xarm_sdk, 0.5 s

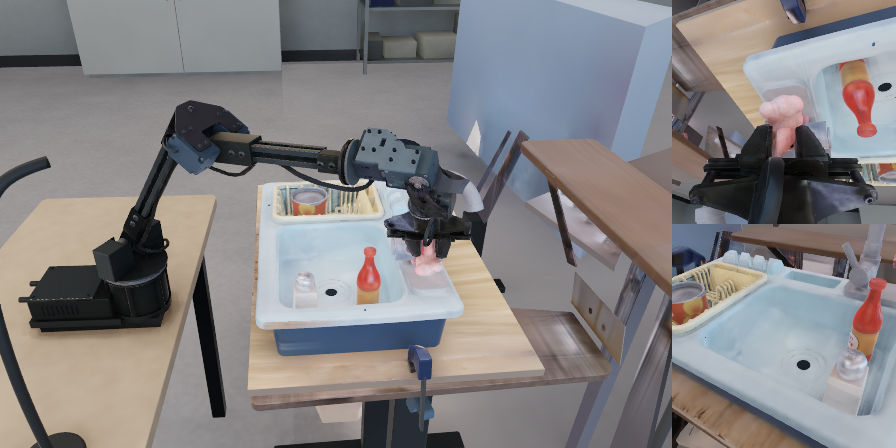R 414 -134 162, 22 44 -87, -95 29 -10, 19. Camera 256 -690 530, 6 86 -51, 100 -7 0
arm.set_servo_cartesian([414.5, -134.3, 162.2, -173.4, 28.7, -103.5])
arm.set_gripper_position(308)

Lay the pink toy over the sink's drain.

arm.set_servo_cartesian([411.5, -141.4, 167.0, -173.7, 28.8, -105.5])
arm.set_gripper_position(0)
